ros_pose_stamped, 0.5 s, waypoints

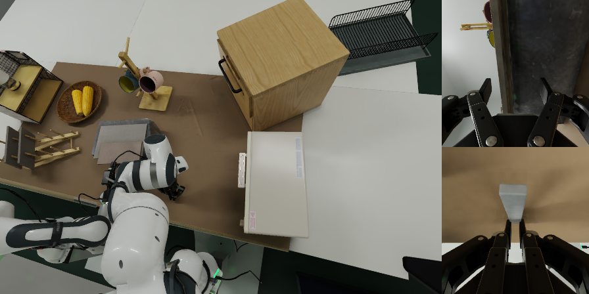R 282 -222 26, -47 2 -88, -3 -100 -1, 14. L 365 30 109, 98 22 -3, -4 3 -100, 70. Camera 255 -583 921, 30 20 -93, 20 -97 -15
right_pose: {position: {x: 0.2816, y: -0.2217, z: 0.0257}, orientation: {x: -0.970, y: 0.013, z: 0.243, w: 0.007}}
right_gripper: {position: 0.0136}
left_pose: {position: {x: 0.3646, y: 0.0304, z: 0.1088}, orientation: {x: -0.551, y: 0.461, z: -0.424, w: 0.552}}
left_gripper: {position: 0.0704}

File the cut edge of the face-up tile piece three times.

right_pose: {position: {x: 0.2910, y: -0.2186, z: 0.0194}, orientation: {x: -0.972, y: 0.023, z: 0.234, w: 0.005}}
right_gripper: {position: 0.0000}
left_pose: {position: {x: 0.3782, y: 0.0238, z: 0.1291}, orientation: {x: -0.547, y: 0.448, z: -0.451, w: 0.544}}
